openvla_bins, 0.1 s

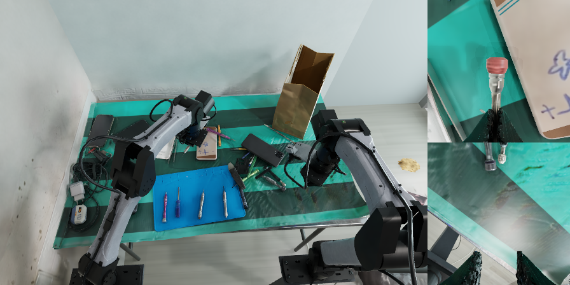R 295 113 799, 0 57 82, 69 -60 41, 29. L -87 2 987, -10 40 91, 90 43 -9, 6. Camera 864, 0 -56 -83

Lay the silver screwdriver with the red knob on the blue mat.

128 128 128 128 128 128 81 130 132 124 125 134 141 0
